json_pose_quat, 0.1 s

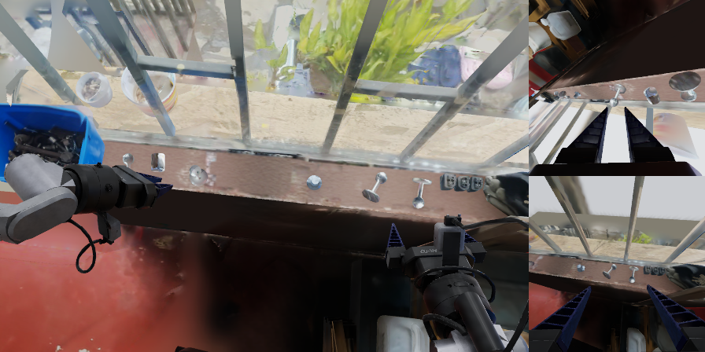R 436 -317 191, 78 21 -59, 28 -96 2, 103. L 420 208 105, 31 -44 -84, 32 88 -34, 33. Camera 240 -55 1071, 25 6 -97, 22 -97 0
{"right": {"position": [0.436, -0.317, 0.191], "rotation": [0.055, -0.883, -0.129, -0.448], "gripper": 0.103}, "left": {"position": [0.420, 0.208, 0.105], "rotation": [0.190, 0.128, 0.951, -0.206], "gripper": 0.033}}

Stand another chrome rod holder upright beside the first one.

{"left": {"position": [0.433, 0.234, 0.104], "rotation": [0.121, 0.057, 0.983, -0.124]}}
